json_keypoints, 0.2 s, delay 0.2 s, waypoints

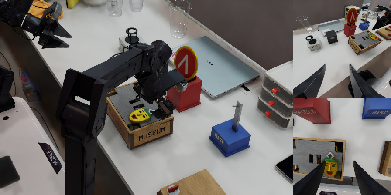R 352 -122 133, 28 9 -95, -5 -99 -11, 67. L 247 268 200, 73 -43 -53, -51 -86 1, 59. Camera -118 -784 890, 41 63 -66, 84 -55 0
{"right": {"points": [317.9, -133.1, 247.9, 354.1, -78.4, 138.4, 350.0, -165.1, 128.6]}, "left": {"points": [159.6, 320.5, 263.4, 227.0, 234.4, 200.1, 267.2, 302.5, 199.7]}}

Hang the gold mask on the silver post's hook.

{"right": {"points": [322.6, -82.1, 255.5, 327.7, -37.7, 135.7, 319.1, -125.4, 135.2]}, "left": {"points": [159.8, 321.9, 263.4, 226.6, 235.2, 200.0, 267.3, 303.7, 199.4]}}
